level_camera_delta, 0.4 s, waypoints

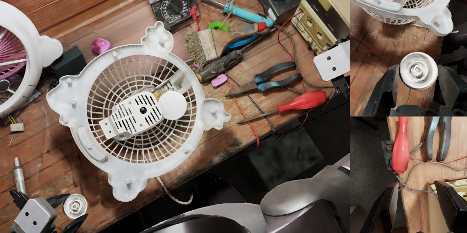R 303 666 260, -15 99 0, -39 -6 92, 44. L -183 685 6, 59 62 52, 70 -8 -71, 45. Camera 778, 0 97 25, 100 0 0

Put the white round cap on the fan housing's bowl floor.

R499500500500499499500 L499419551488483492485
